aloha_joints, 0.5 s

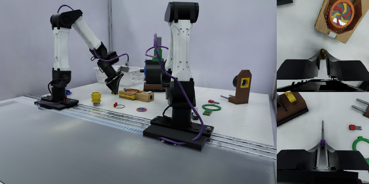R joints 31 102 22 52 34 17, 348 -191 19, 92 -10 -39, -11 -99 0, 18. L joints -12 95 47 -21 30 53, 293 182 19, 19 -55 -81, -94 -34 0, 17. Camera -598 -497 284, 83 50 -23, 51 -86 0
[-0.212, 1.664, 0.813, -0.372, 0.528, 0.931, 0.19, 0.546, 1.787, 0.392, 0.901, 0.598, 0.293, 0.21]

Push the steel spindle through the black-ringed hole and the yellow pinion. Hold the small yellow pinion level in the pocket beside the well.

[-0.236, 1.518, 0.909, -0.617, 0.557, 0.961, 0.00, 0.498, 1.606, 0.429, 0.730, 0.465, 0.218, 0.00]
